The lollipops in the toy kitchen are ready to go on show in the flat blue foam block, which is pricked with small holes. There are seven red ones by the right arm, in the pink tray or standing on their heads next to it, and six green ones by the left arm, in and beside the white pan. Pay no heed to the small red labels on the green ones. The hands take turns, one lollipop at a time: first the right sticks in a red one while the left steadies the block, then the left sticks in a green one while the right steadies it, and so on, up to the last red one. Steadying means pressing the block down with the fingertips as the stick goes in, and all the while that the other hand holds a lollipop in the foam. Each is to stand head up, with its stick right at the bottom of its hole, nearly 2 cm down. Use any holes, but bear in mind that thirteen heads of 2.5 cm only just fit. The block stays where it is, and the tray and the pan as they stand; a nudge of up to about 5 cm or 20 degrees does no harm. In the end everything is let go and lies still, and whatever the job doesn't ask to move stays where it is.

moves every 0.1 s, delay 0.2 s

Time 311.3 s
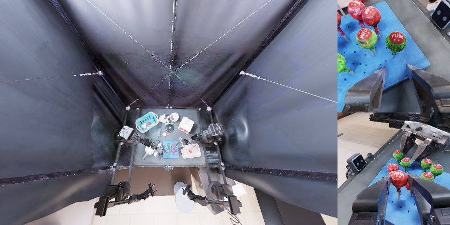C564 R525785278414522455454503589023 L496806268575558468460502408032

R504511503 L501503502
R505512501 L501503502
R505511500 L501503502
R505511500 L501503502
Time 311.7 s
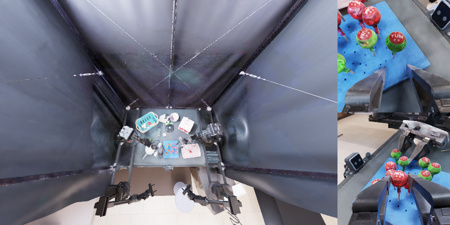C564 R525787279413522455454503589023 L496806268575558468460502408032

R504509500 L501503502
R505507500 L501503502
R505506500 L501503502
R505506500 L501503502
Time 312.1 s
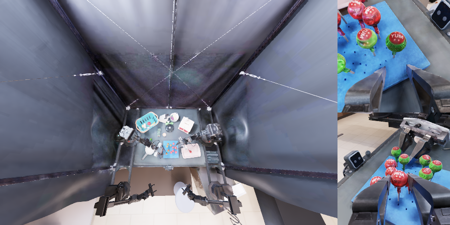C564 R525788279413522455454503589023 L496806268575558468460502408032

R504505500 L501503502
R504505500 L501503502
R504505500 L501503502
R504505500 L501503502
R504505500 L501503502
R504505500 L501503502
R504505500 L501503502
R502503500 L501503502
L501503502
L501503502
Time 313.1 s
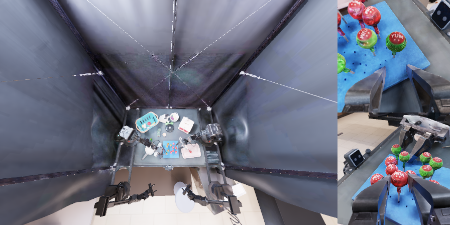C564 R526789279414523455455503589023 L496806268575558468460502408032

L501503502
L501503502
L501503502
L501503502
L501503502
L501503502
R500502500 L501503502
R500504500 L501503502
R500506501 L501503502
R500507501 L501503502
R500507501 L501503502
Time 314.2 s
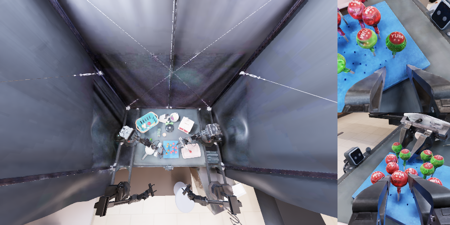C564 R526790279414523455454504589023 L496806268575558468460502408032

R500508501 L501503502
R501510501 L501503502
R501511500 L501503502
R501510500 L500504501
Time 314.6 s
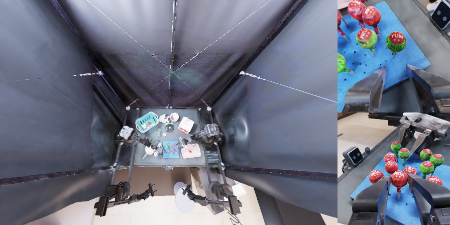C564 R526792279413522455455504589023 L496806268575558468460502408032

R501508500 L501503501
R500508499 L500503501
R500507499 L499503501
R500507500 L499503501
